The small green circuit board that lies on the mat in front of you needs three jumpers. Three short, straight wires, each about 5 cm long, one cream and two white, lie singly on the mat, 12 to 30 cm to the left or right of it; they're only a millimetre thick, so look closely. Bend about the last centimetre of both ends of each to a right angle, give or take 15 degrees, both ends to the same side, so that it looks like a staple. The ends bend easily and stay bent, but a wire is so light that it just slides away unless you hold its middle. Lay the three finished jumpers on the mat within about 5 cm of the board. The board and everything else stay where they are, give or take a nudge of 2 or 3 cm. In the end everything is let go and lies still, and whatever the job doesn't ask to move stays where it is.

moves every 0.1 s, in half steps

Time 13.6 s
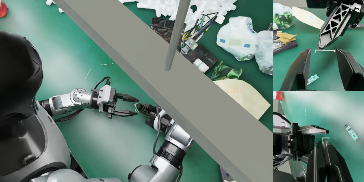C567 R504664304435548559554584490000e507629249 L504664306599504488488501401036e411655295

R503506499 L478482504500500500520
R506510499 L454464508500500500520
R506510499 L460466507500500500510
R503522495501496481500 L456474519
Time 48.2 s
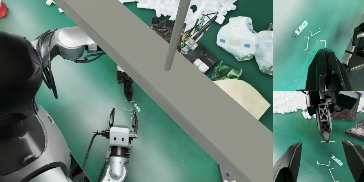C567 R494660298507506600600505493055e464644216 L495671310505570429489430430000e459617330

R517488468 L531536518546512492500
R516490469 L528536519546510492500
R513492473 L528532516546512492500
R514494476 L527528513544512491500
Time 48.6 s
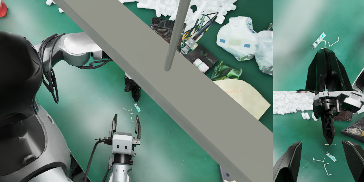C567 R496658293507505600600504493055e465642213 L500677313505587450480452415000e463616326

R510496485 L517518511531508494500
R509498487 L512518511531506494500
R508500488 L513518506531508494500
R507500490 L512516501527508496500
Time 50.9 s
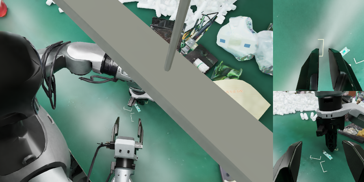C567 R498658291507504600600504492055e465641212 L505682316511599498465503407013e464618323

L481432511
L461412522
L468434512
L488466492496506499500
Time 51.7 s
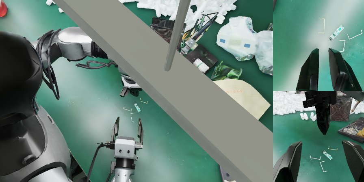C567 R498658291507504600600504492055e465641212 L500670319511599498464502407013e461613329

hold
hold
hold
hold
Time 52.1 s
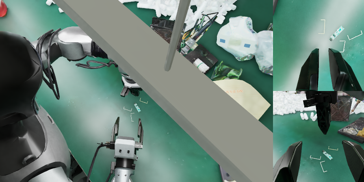C567 R498658291507504600600504492055e465641212 L501670319511599498464502407013e461613329

hold
hold
hold
hold
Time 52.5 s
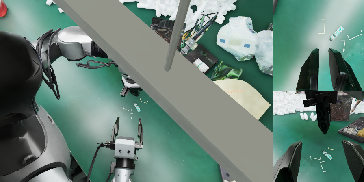C567 R498658291507504600600504492055e465641212 L501670319511599498464502407013e461613329

hold
hold
hold
hold
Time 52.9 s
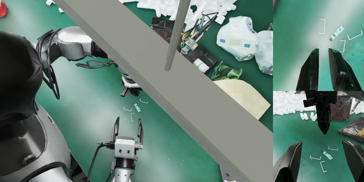C567 R498658291507504600600504492055e465641212 L501670319511599498464502407013e461613329

done
